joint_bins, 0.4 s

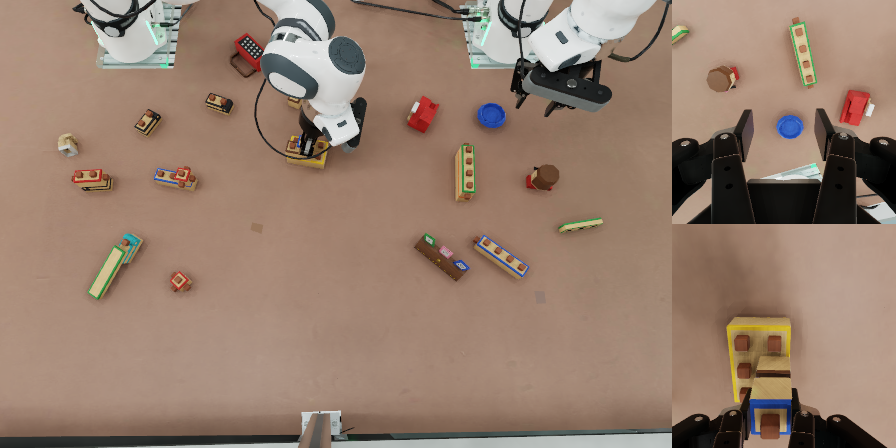R joints 30 37 30 -97 -26 113 -7, 359 -35 88, -5 -23 -97, 98 -21 -1, 32. L joints -72 -35 48 -133 27 106 -18, 414 405 332, 0 0 -100, -35 -94 -1, 52. Camera 885 16 1050, -32 2 -95, 1 100 2

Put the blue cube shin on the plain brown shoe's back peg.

129 133 126 128 127 131 129 1 128 128 128 128 128 128 128 149
